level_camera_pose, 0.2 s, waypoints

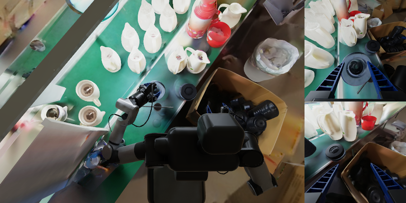R 452 1356 193, -14 57 81, 99 2 16, 102. L 25 1252 292, 55 64 53, 70 0 -72, 73. Camera 1509, 1 99 16, 100 -1 0
R613839298486557581599502516102 L506813323555564553570500428073

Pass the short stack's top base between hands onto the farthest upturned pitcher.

L507813323556563553568501427074
